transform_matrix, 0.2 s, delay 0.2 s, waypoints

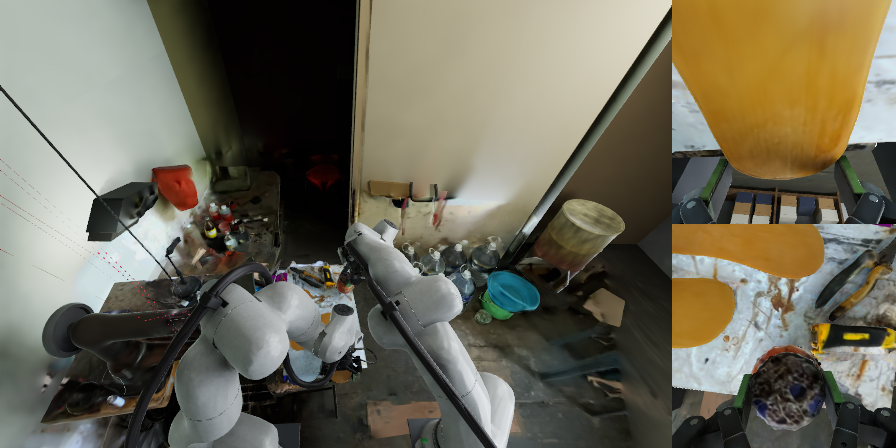R 583 -18 117, -14 50 -85, 96 27 0, 59. L 207 20 10, -34 4 -94, 5 -100 -6, 86. Camera -114 42 1160, 71 -2 -71, -3 -100 -1
right matrix: -0.233 0.962 -0.142 0.583 0.821 0.272 0.502 -0.018 0.522 0.000 -0.853 0.117; gripper: 0.059
left matrix: 0.940 0.050 -0.338 0.207 0.068 -0.997 0.040 0.020 -0.335 -0.061 -0.940 0.010; gripper: 0.086

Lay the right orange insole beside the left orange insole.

right matrix: -0.236 0.961 -0.145 0.583 0.817 0.277 0.505 -0.018 0.526 0.000 -0.851 0.117; gripper: 0.020
left matrix: 0.937 0.045 -0.347 0.214 0.064 -0.997 0.043 0.019 -0.344 -0.063 -0.937 0.010
